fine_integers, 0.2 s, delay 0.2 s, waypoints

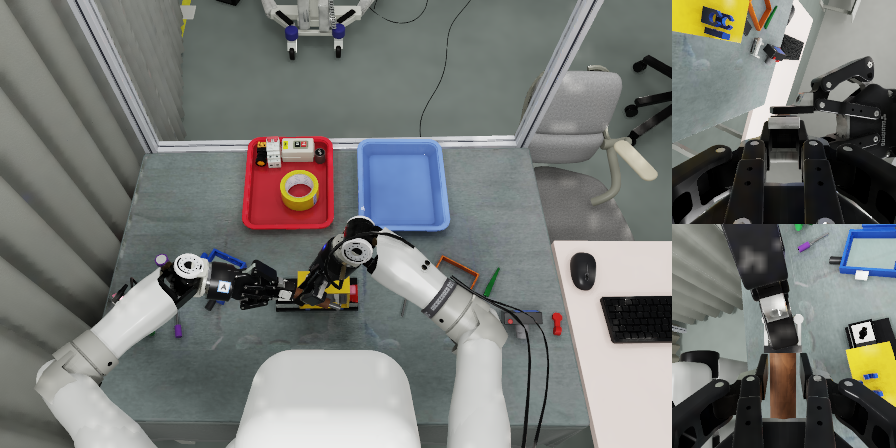R 394 47 274, -23 56 -80, 93 -13 -35, 32. L 400 79 283, 2 -94 -34, 29 -32 90, 22. Camera -14 -23 1292, 49 0 -87, 1 -100 0
39354,4740,27375,-19785,-15465,-2305,3153,39987,7890,28317,18977,2920,-1827,2179

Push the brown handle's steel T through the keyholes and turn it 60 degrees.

39674,3920,28539,-19793,-15489,-2303,3198,40005,7888,28321,19023,2907,-1793,0
